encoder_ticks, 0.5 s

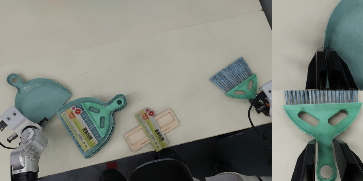R joints 21 -77 -11 16 50 17 44, 220 -392 27, 59 21 -78, 33 -94 0, 25. L joints -19 64 -8 3 -99 38 51, 315 349 28, 56 36 -75, 52 -86 -3, 3. Camera 88 38 937, 26 -6 -96, -23 -97 0
2284,1173,1919,2234,2612,2242,2548,25,1834,2772,1956,2077,926,2477,2623,3

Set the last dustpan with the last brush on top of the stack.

2323,1153,1854,2198,2648,2260,2547,8,1821,2759,2032,2065,902,2544,2668,0
